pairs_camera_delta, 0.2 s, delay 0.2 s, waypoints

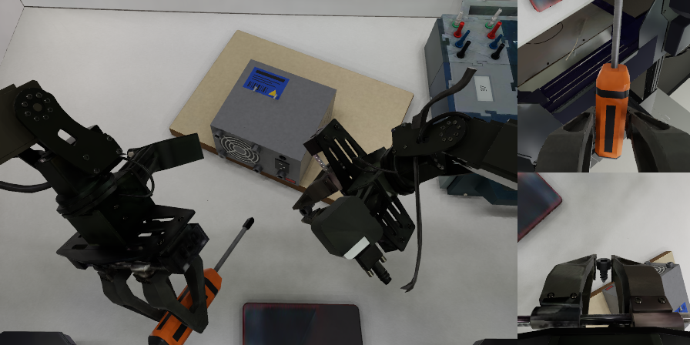R 62 43 537, -57 32 76, -60 -79 -11, 13. L -69 125 395, 47 78 41, 74 -10 -66, 24. Camera 677, -4 -44 -89

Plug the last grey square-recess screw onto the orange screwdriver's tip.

R: position x=-47 y=-13 z=-43 rotation rx=+4.5 ry=-10.1 rz=-1.7 grip=-13 | L: position x=+0 y=+0 z=+0 rotation rx=+0.1 ry=-0.2 rz=-0.2 grip=-24
